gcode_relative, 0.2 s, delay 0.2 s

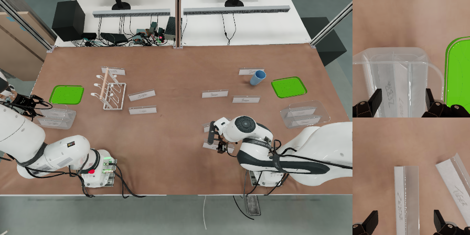R 100 -231 99, 0 2 -100, 97 -23 0, 88. L 325 937 81, -3 -19 -98, 99 -12 0, 72. Camera -53 22 936, 35 1 -94, -1 -100 -1

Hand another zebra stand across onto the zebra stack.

T1 G91 G1 X2.1 Y9.3 Z-24.3 A0.0 B0.0 C0.0 S88.8
T2 G91 G1 X0.5 Y-0.3 Z24.2 A0.0 B0.0 C0.0 S70.3
